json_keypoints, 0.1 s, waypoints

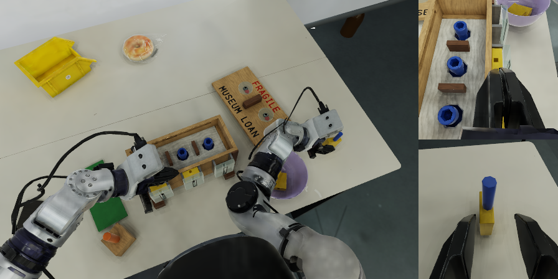R 250 -377 51, -17 -84 -52, -98 17 4, 36. L 270 20 150, 5 -82 -57, -100 -6 0, 0. Camera 82 8 688, 40 -14 -91, -34 -94 0
{"right": {"points": [270.1, -277.1, 114.1, 277.6, -382.1, 50.1, 222.3, -372.6, 52.7]}, "left": {"points": [264.2, 118.4, 218.8, 259.8, 19.4, 150.5, 279.7, 20.5, 150.5]}}

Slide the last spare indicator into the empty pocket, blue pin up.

{"right": {"points": [276.3, -273.6, 123.8, 287.3, -380.2, 63.0, 232.1, -371.9, 64.0]}, "left": {"points": [265.4, 118.3, 219.1, 260.4, 19.6, 150.3, 280.4, 20.6, 150.2]}}
